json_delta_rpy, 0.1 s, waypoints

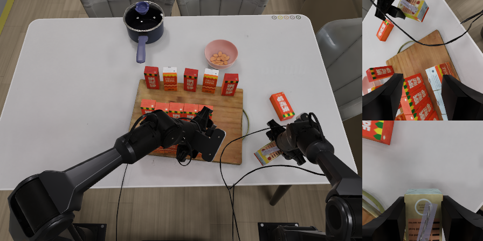R 278 -318 63, 20 -10 -97, -84 -53 -12, 42. L 263 -68 185, 25 -48 -84, -73 48 -49, 53. Camera -9 -1 863, 43 0 -90, -1 -100 0

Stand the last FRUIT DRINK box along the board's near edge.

{"right": {"position": {"x": 14.1, "y": 83.3, "z": 34.5}, "rotation": {"roll": 18.3, "pitch": -0.7, "yaw": 7.1}, "grip": 0.45}, "left": {"position": {"x": -8.0, "y": -12.3, "z": 33.0}, "rotation": {"roll": 4.7, "pitch": -23.8, "yaw": -19.7}, "grip": 0.67}}
